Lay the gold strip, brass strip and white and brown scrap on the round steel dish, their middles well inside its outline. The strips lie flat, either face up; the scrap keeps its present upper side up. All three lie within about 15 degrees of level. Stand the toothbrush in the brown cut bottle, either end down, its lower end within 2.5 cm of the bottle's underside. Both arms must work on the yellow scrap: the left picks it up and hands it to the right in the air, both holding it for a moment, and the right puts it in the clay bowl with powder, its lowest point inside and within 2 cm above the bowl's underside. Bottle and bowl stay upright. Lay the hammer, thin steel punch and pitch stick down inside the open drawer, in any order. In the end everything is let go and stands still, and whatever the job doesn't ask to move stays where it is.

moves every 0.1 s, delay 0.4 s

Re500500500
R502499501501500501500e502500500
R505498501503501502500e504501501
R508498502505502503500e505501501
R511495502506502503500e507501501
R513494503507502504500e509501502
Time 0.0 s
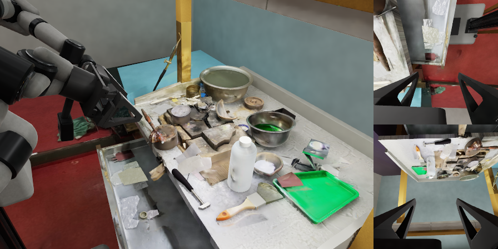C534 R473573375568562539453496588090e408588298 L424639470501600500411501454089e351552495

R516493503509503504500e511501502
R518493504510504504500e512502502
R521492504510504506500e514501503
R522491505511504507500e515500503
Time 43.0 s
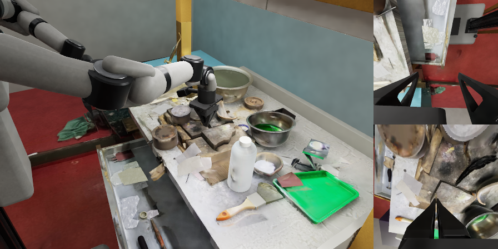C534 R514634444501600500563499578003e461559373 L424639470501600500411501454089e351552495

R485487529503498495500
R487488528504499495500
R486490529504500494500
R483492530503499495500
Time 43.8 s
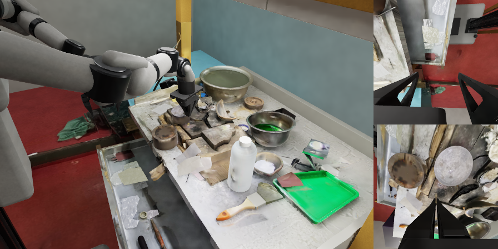C534 R498634461505600502563495577003e459560379 L424639470501600500411501454089e351552495

R500500512502499496500
R502498510502500496500
R503497511503500496500
R504495509502500496500
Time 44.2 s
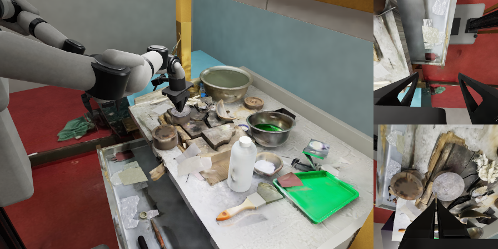C534 R492635467506600504562493578003e458561383 L424639470501600500411501454089e351552495

R506496506502500496500
R507497505502500496500
R508500505502500496500
R508498505502500496500
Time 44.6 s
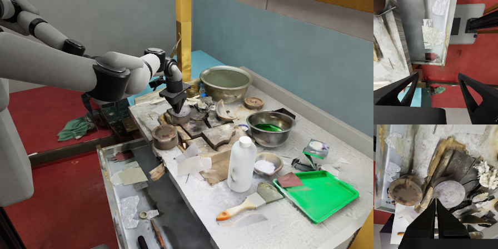C534 R491637468507600504562493578003e458562385 L424639470501600500411501454089e351552495

R507494506502500496500
R507493506502500496500
R507493506502500496500
R507493505502500497500
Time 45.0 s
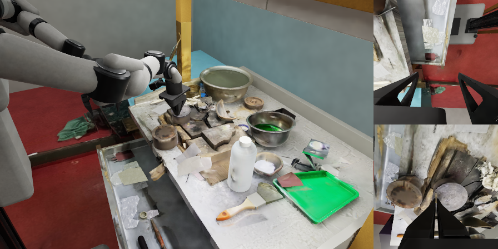C534 R491640468507600504562492578003e458563385 L424639470501600500411501454089e351552495

R507493505502500497500
R505493504
R504494503
R502496502
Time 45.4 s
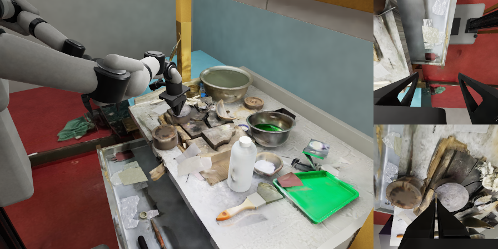C534 R491640469508600505562491578003e457564385 L424639470501600500411501454089e351552495

R502497502
R501498501
hold
hold
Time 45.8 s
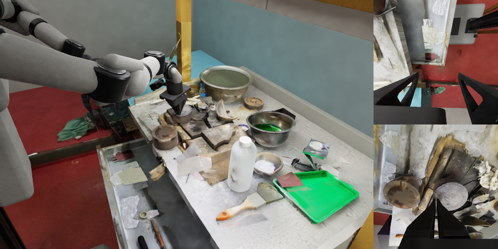C534 R492639469509599505562490578003e457564385 L424639470501600500411501454089e351552495

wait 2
R501499502
R503498504
R504498507
R502500507
R499501504
R498501502
hold
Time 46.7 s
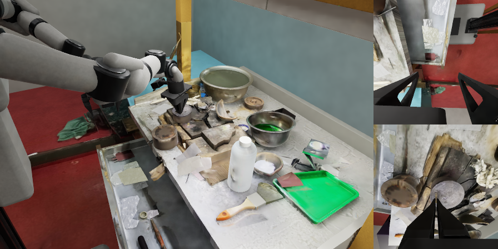C534 R493638470510599506562489577003e457563386 L424639470501600500411501454089e351552495

hold
hold
hold
R499501499499500500523
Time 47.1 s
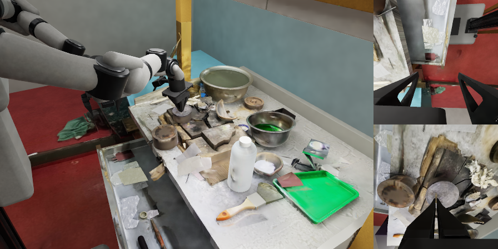C534 R494638472511599506562488577003e456563388 L424639470501600500411501454089e351552495

R499501499499500500523
R499501499499500500514
hold
hold
hold
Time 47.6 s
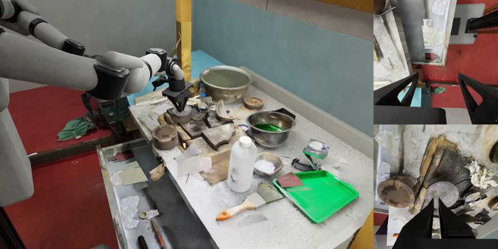C534 R494638472511599506562488578017e456563388 L424639470501600500411501454089e351552495

hold
R500497500
R501493500
R501488498
R502483496500499500500
R506480487499493497500
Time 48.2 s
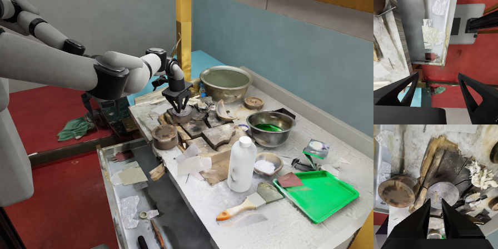C534 R494638472510599506562489578024e456563388 L424639470501600500411501454089e351552495

R511480478497487494500
R516487469495484492500
R518494465494484492500
R518499464495484491500
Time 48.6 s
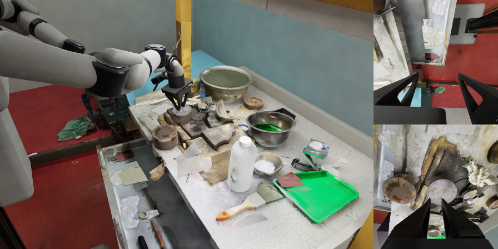C534 R494633471511599506560489579024e457561387 L424639470501600500411501454089e351552495

R518501466496484491500
R518502467496484491500
R518503467496484491500
R517505468496483492500
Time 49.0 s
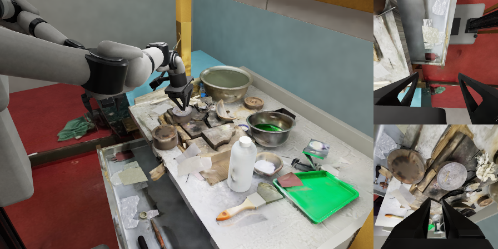C534 R499629461520598502539490592024e459555377 L424639470501600500411501454089e351552495

R517507469496483492500
R516511474496485493500
R513513480497487494500
R510512485498490495500
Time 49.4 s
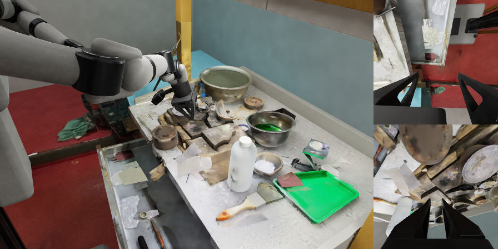C534 R506630447533594503511493599024e460550366 L424639470501600500411501454089e351552495

R508512489499494497500
R507512492499497499500
R504512495
R501512497500498500500
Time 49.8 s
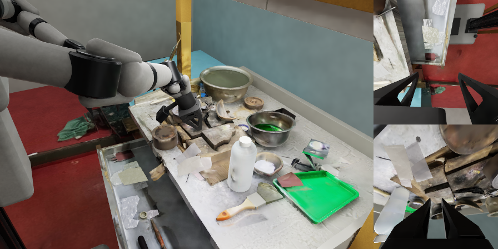C534 R511634440540591505492498600024e460549362 L424639470501600500411501454089e351552495

R500510500
R499510500
R500510500500498500500
R501510499
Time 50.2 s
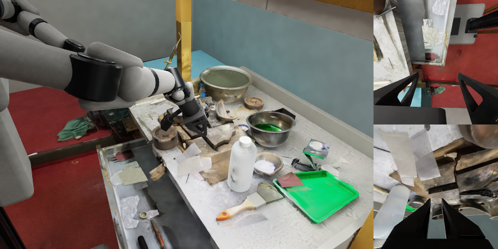C534 R515637437543590505489500599024e460551361 L424639470501600500411501454089e351552495

R499507500
R498504500
R497503501
R498502501
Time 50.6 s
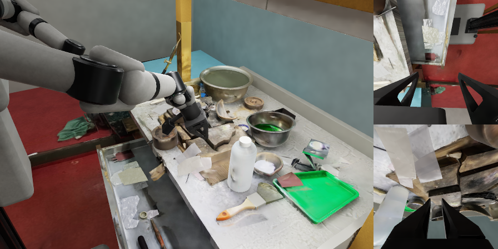C534 R516640436544590506487500599024e460552362 L424639470501600500411501454089e351552495

R497502501
R498502500
R499501500
hold
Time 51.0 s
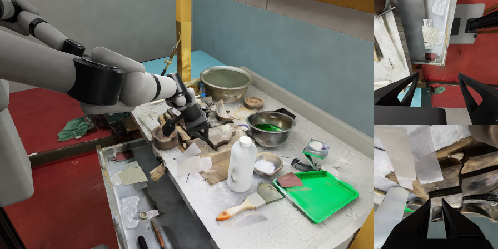C534 R516641436544590506487500599024e460553362 L424639470501600500411501454089e351552495

hold
R501507500
R502512501
R502514500
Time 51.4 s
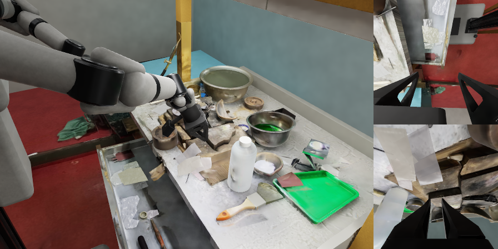C534 R516641436543590506486500599024e460553362 L424639470501600500411501454089e351552495

R502511501
R503507501
R503506501
R504506501
R504506502
